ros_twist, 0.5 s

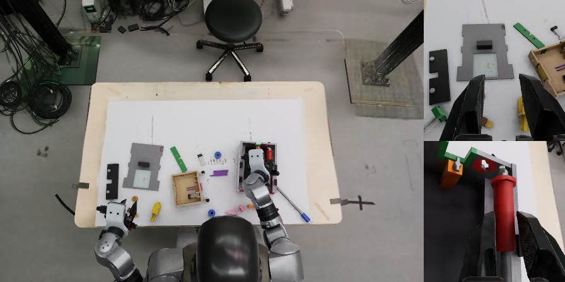R 324 -178 82, 65 -46 -60, -8 -83 55, 17. L 169 286 171, 80 -16 -57, -17 -98 3, 30. Camera 65 38 1115, 31 -1 -95, -1 -100 1

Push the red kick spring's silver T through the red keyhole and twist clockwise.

right_twist: {linear: {x: 0.002, y: -0.002, z: -0.037}, angular: {x: -0.02, y: 0.00, z: 0.00}}
right_gripper: {position: 0.000}
left_twist: {linear: {x: 0.000, y: 0.000, z: 0.000}, angular: {x: 0.00, y: 0.00, z: 0.00}}
left_gripper: {position: 0.029}
